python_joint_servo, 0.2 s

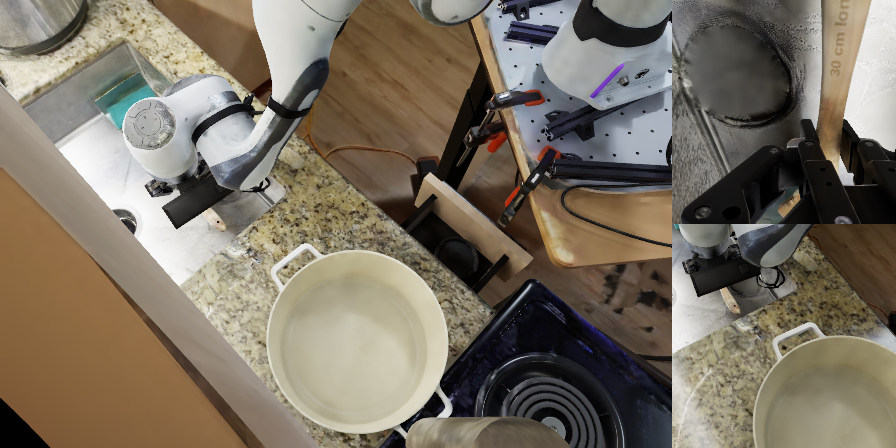R joints 1 85 3 -55 -32 142 90, 750 4 51, 13 -26 -96, 88 47 -1, 17. Camera 514 489 911, -6 -37 -93, -99 15 0
arm.servo_j([0.021, 1.475, 0.060, -0.961, -0.565, 2.485, 1.566])
arm.gripper.move(0.017)

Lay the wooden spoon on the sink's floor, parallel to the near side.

arm.servo_j([0.033, 1.572, 0.067, -0.827, -0.554, 2.463, 1.538])
arm.gripper.move(0.000)
